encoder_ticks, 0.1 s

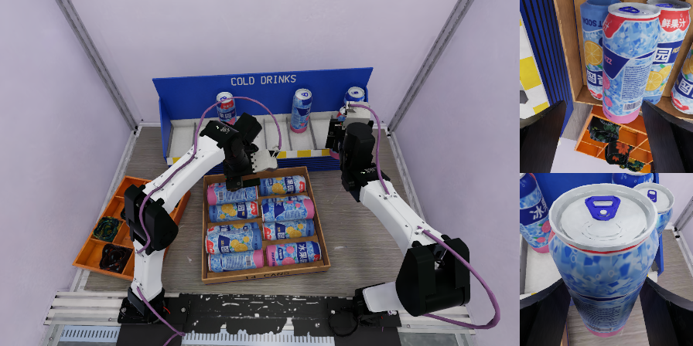R joints 12 84 63 10 20 0, 468 -265 276, 97 -14 -19, -13 -99 6, 65. L joints -36 119 120 -75 -1 47, 369 75 178, 21 -15 -97, -97 -14 -19, 79. Camera -95 -21 892, 56 2 -83, 1 -100 -2
2184,2998,2767,2158,2277,2047,65,1633,3399,3411,1190,2039,2585,79

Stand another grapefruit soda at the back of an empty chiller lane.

2184,3002,2760,2169,2270,2045,24,1632,3394,3402,1141,2040,2583,80
